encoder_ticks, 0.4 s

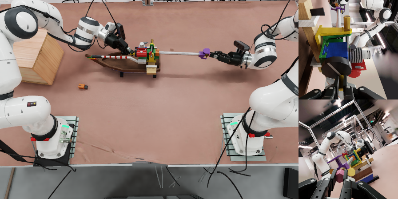R joints -21 36 3 -137 76 78 -139, 390 -358 161, 6 98 20, 83 6 -55, 18. L joints 10 55 -33 -99 -55 94 51, 407 97 171, -63 -78 4, 2 4 100, 12. Camera -225 8 1027, 37 -1 -93, -2 -100 0
1805,2452,2078,491,2909,2937,470,18,2158,2670,1672,919,1427,3120,2629,12

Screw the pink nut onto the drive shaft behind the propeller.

1811,2412,2076,462,2923,2971,482,0,2158,2670,1672,919,1427,3120,2629,0
